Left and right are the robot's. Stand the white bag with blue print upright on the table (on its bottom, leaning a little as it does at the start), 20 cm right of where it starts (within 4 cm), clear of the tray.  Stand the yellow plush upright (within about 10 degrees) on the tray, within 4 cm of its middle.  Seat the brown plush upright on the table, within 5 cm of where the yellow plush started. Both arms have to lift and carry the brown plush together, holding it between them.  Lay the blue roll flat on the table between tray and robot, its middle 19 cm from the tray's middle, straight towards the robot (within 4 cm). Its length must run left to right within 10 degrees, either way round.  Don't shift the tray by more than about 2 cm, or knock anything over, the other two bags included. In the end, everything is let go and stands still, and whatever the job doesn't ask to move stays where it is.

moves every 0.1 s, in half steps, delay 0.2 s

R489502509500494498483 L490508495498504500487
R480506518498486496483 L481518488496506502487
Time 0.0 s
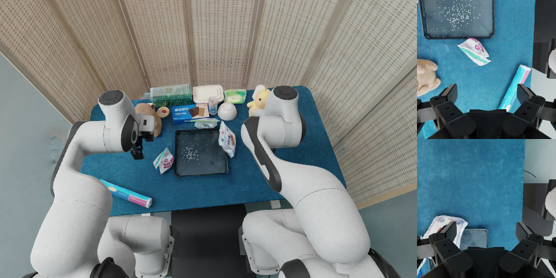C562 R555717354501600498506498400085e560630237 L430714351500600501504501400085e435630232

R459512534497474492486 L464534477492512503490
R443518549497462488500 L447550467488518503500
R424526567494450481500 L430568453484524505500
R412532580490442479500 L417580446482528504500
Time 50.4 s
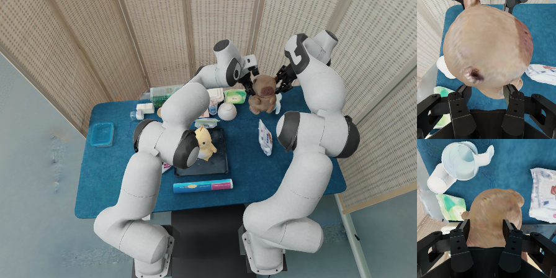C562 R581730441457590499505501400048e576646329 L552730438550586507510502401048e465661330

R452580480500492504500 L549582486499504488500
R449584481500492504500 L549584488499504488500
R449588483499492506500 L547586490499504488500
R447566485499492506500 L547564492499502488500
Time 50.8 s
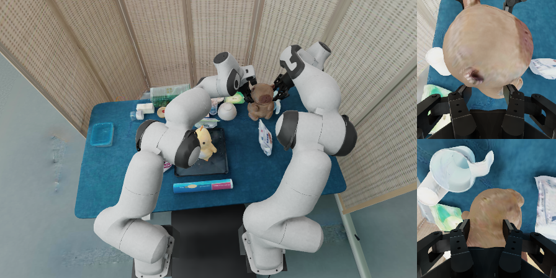C562 R581743440458591499506501400048e576649331 L553744438550586507510502401048e466664331

R447558485499492508500 L547556494499502488500
R447552487499492508500 L547548494499502488500
R447540487501494508500 L547536494499502488500
R447532487501494508500 L545528496499502488500
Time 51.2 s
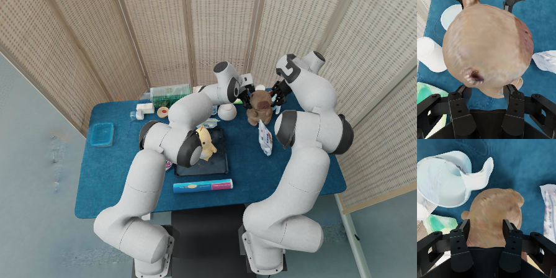C562 R581755440459591498506500400048e577652334 L553756437550586506510501401048e467669333

R447520487501494508500 L545516496501502488500
R447512487501494508500 L545508496501502488500
R447504487501494508500 L545500496501502488500
R447502487501494508500 L545498496499502488500
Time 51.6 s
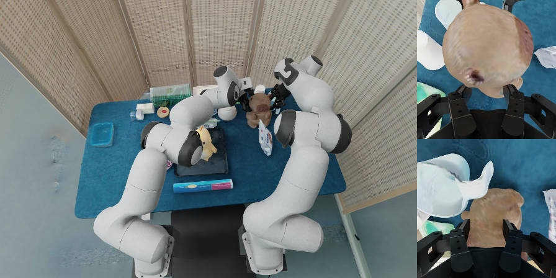C562 R581760440459591498506500400048e577654335 L553761437550586506510501401048e467671334

R461502488501494510500 L529496495499502490500
R477502490501494510500 L513496493499502490500
R497500492501494510500 L495494489499502490500
R517496493499494508500 L477490488499502490500
R531484495499494508500 L459478486499500492500
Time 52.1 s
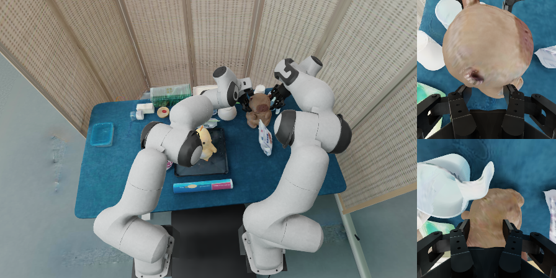C562 R581761440459591498506501400048e577654335 L553762437552585506510502400048e467671335

R545474496499494506500 L445468485
R553452497499494506500 L442448481
R555436495500494504500 L442432477
R555416487500494504500 L443410467
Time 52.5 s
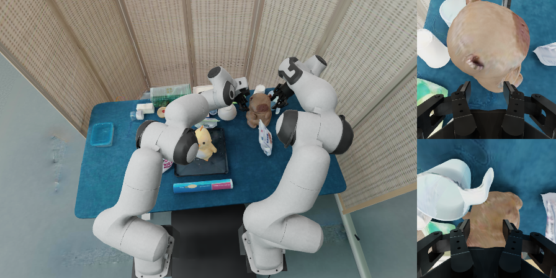C562 R585758440457590498507501400048e579655335 L548759437554584507510502400048e463668334

R556400479 L444396455
R553390465 L445388443494504499500
R554384455 L446384433494504499500
R545398450 L452402433494504499500
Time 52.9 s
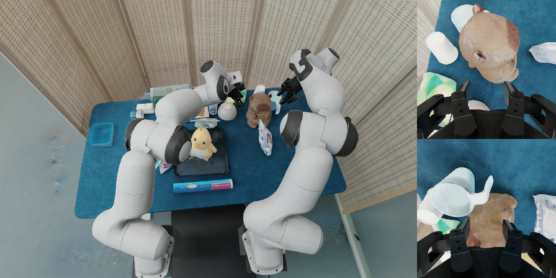C562 R593747441455589498507502400048e582654334 L541747437555583509511504401048e458658330

R537416449498494498500 L460422436492502499500
R524450458496494498500 L470456449492502499500
R513478465496494498500 L481482462492502499500
R507496470496494498500 L488498475492500497500
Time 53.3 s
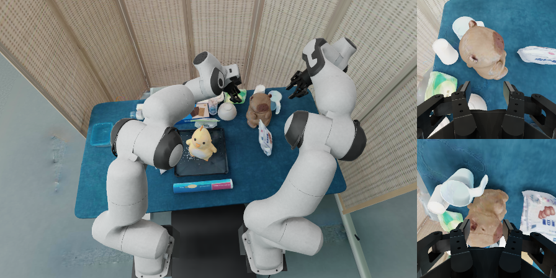C562 R600732437455589500506503400048e583650329 L535732431554584509510504401048e454647323

R504502474496494498500 L494504481492500497500
R504502474496494498500 L495502486492500497500
R504502474496494498500 L497498490494500497500
R504502474496494498500 L497496492494500497500
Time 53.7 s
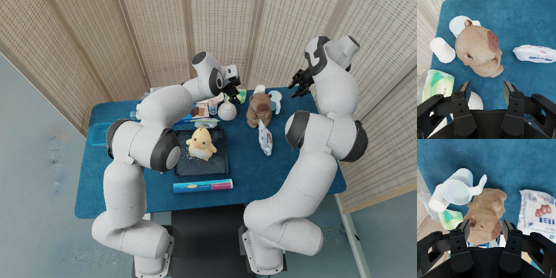C562 R600730436455589500506503400048e583649328 L534731428554584508509503401048e453644320

R504502474496494498500 L497496492494500497500
R502502476496494500500 L497496492494500497500
R502500482 L497496492494500497500
R499498486 L497496492494500497500
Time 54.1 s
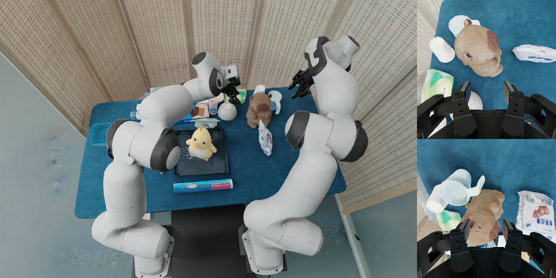C562 R601730435455590498508502400048e583649328 L534731428554584508509503401048e453644320

R499496492 L497496492
R497496492 L497496494
R497496494 L498496496
R497496494
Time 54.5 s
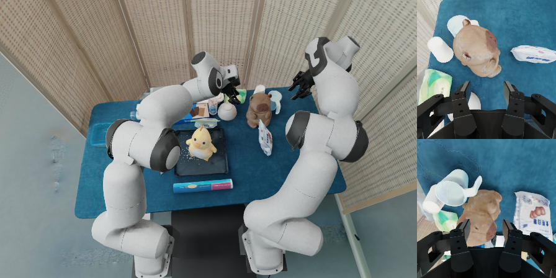C562 R601731434455589497509501400048e583649328 L534731427554584506510501400048e453644320

R497496494
R497496494
R497496494
R499496494
R498496496
R498498496
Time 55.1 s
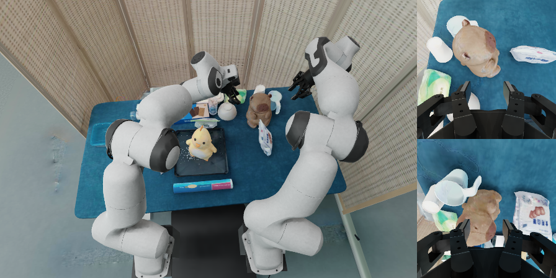C562 R601731434455589497509501400048e583648328 L534731427554584506510501400048e453644320

hold
hold
hold
hold
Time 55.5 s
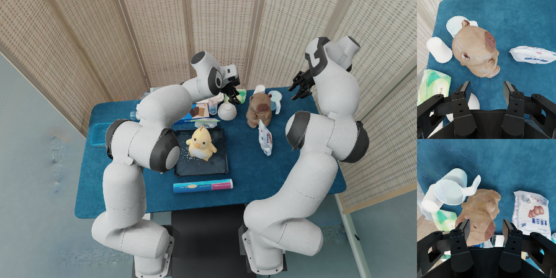C562 R601730433455589496509501400048e583648328 L534730427555584506509501400048e453644320

hold
hold
hold
hold
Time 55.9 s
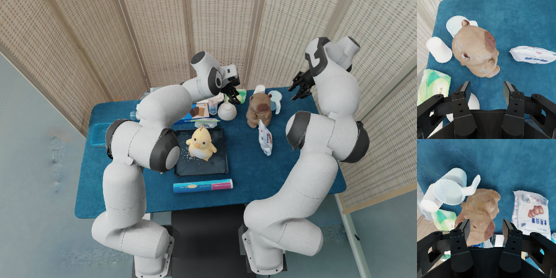C562 R601730433455589496509501400048e583648327 L534730427555584506510500400048e453644320

hold
hold
hold
hold
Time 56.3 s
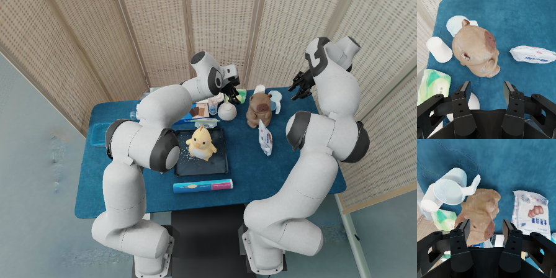C562 R601730433455589496509501400048e583648327 L534730427554584506510501400048e453644320

hold
hold
hold
hold
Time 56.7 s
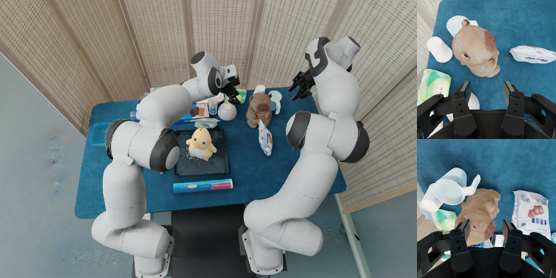C562 R601730433455589496509501400048e583648327 L534730427554584506510501400048e453644320

done
